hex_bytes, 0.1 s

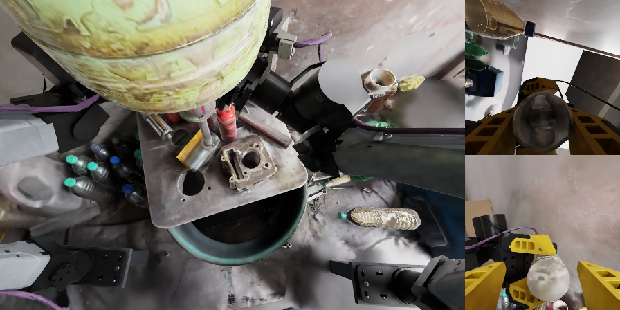R -40 236 270, -83 -30 47, 45 14 88, 77. L -64 254 287, 94 1 35, -7 -97 22, 46. Camera 542, -3 92 38, 100 4 0

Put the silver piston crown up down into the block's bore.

8008008008008008002E5800800800800800800FFF
